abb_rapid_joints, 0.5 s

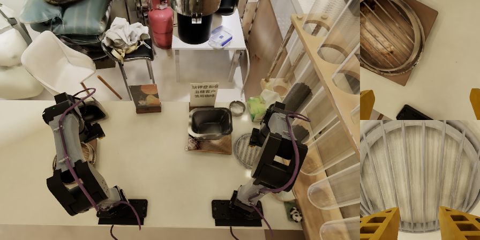R joints -24 94 62 -58 0 -3, 250 -343 56, -1 1 -100, -37 -93 0, 36. L joints 28 80 74 -77 -7 -5, 216 365 170, 5 16 -99, 55 -83 -10, 92. Camera -126 -25 905, 52 3 -86, 1 -100 -2
T_ROB_R: MoveAbsJ [-24.2,94.4,61.6,-58.2,-0.1,-2.8], vmax, fine, tool0;
T_ROB_R: g_MoveTo 36.1;
T_ROB_L: MoveAbsJ [27.7,80.3,73.9,-76.7,-6.6,-4.9], vmax, fine, tool0;
T_ROB_L: g_MoveTo 92.0;

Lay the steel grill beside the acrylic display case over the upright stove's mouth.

T_ROB_R: MoveAbsJ [-23.8,96.5,58.9,-53.5,-0.1,-2.8], vmax, fine, tool0;
T_ROB_R: g_MoveTo 36.4;
T_ROB_L: MoveAbsJ [54.6,107.8,91.6,-81.9,2.9,-16.1], vmax, fine, tool0;
T_ROB_L: g_MoveTo 92.7;
